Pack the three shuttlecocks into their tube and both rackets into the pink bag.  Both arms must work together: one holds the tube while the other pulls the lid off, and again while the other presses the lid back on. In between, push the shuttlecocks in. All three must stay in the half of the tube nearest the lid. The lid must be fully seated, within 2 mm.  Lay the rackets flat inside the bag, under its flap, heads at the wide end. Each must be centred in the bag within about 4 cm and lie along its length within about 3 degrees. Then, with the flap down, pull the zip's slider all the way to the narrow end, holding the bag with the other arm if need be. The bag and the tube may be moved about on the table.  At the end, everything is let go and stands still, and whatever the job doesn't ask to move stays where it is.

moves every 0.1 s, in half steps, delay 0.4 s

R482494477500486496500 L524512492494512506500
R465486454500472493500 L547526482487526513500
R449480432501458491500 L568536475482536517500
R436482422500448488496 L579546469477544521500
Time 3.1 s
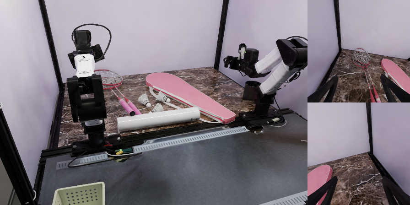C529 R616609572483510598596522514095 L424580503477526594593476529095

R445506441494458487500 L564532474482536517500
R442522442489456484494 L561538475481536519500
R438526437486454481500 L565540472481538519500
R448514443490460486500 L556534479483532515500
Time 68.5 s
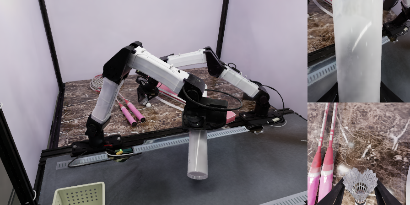C529 R485650523462589525579517560056 L544626427526574562596483480063

R503500499501500498494
R503500499501500498494
R503500499501500498495
R504500498500500500507
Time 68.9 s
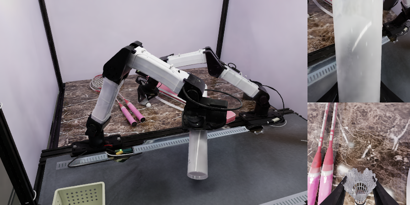C529 R485650523462589525579517560050 L544626427526574562596483480063

R504468498
R504438498
R524402489498504503500
R543380480495508508500
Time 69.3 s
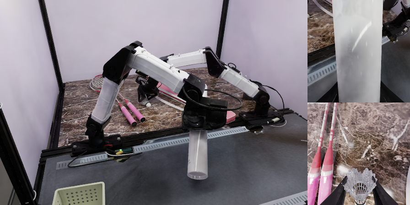C529 R485650523462589525579517560049 L544626427526574562596483480063

R574400469492512509500
R584396465489516517500
R571392462492518528500
R555398459492518535500
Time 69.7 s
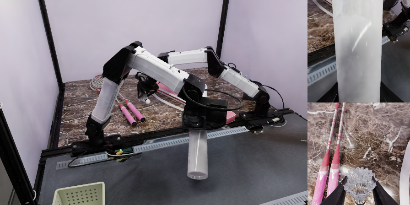C529 R486644523461589525579517559049 L544626427526574562596483480063

R549412456492518535500
R551424454491516532500
R557426455491518532500
R557424458490518534500
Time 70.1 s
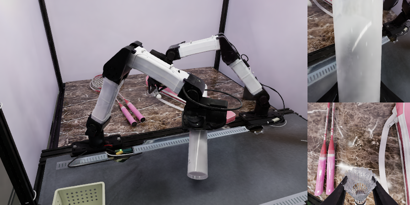C529 R501634520464590525583519553049 L544626427526574562596483480063

R559424459491520532500
R561422460491520532500
R563428460490520531500
R566436459489518529500
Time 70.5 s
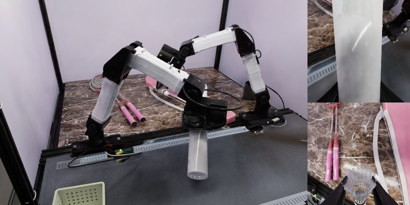C529 R510628515458587525584527548049 L544626427526574562596483480063

R570438461489518529500
R570440461490520527500
R572444461488520526500
R572446461489520524500
